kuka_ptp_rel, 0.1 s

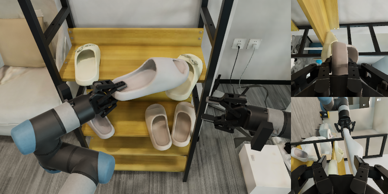R joints -212 -67 48 20 -17 -264, 586 -176 897, 25 97 0, 10 -3 99, 61. L joints -194 -84 91 -184 -125 -87, 621 88 937, 66 -75 -4, 1 -4 100, 25. Camera 151 -9 1401, 69 3 -72, 4 -100 -1

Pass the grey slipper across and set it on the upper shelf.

R: PTP_REL {A1 0.18, A2 0.43, A3 -0.97, A4 -0.04, A5 -0.20, A6 0.06}
R: GRIP(61.1)
L: PTP_REL {A1 0.49, A2 0.27, A3 -0.79, A4 1.57, A5 -1.94, A6 1.03}
L: GRIP(0.1)
